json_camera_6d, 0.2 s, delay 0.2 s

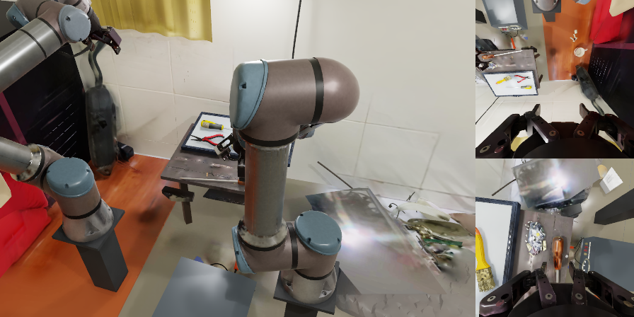R 20 52 1289, -1 76 66, -13 65 -75, 52. L -426 -350 1193, 14 38 91, -96 -18 22, 87. Camera 938, 0 -76 -65
{"right": {"position": [0.020, 0.052, 1.289], "rotation": [0.991, 0.093, -0.097, -0.134, 0.649, -0.749], "gripper": 0.052}, "left": {"position": [-0.426, -0.350, 1.193], "rotation": [-0.250, 0.907, -0.339, -0.958, -0.182, 0.222], "gripper": 0.087}}

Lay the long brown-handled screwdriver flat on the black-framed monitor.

{"right": {"position": [0.020, 0.061, 1.296], "rotation": [0.991, 0.093, -0.097, -0.134, 0.649, -0.749], "gripper": 0.052}, "left": {"position": [-0.426, -0.350, 1.193], "rotation": [-0.250, 0.907, -0.339, -0.958, -0.182, 0.222], "gripper": 0.088}}
